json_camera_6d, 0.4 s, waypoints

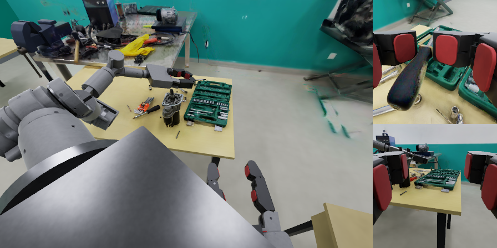R 140 140 507, -6 -77 64, 100 -4 4, 106. L 48 -272 998, 89 -2 46, 33 73 -60, 2. Base. Head 46 48. Camera 677, 0 -67 -75
{"right": {"position": [0.140, 0.140, 0.507], "rotation": [0.005, -0.641, -0.768, 0.998, -0.044, 0.043], "gripper": 0.106}, "left": {"position": [0.048, -0.272, 0.998], "rotation": [0.327, -0.683, -0.653, 0.329, 0.730, -0.598], "gripper": 0.002}, "base": [0.000, 0.000, 0.000], "head": [0.799, 0.843]}

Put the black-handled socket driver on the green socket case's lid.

{"right": {"position": [0.140, 0.140, 0.507], "rotation": [0.007, -0.642, -0.767, 0.998, -0.042, 0.044], "gripper": 0.105}, "left": {"position": [0.164, -0.276, 1.024], "rotation": [0.325, -0.687, -0.649, 0.330, 0.726, -0.603], "gripper": 0.000}, "base": [0.000, 0.000, 0.000], "head": [0.798, 0.843]}
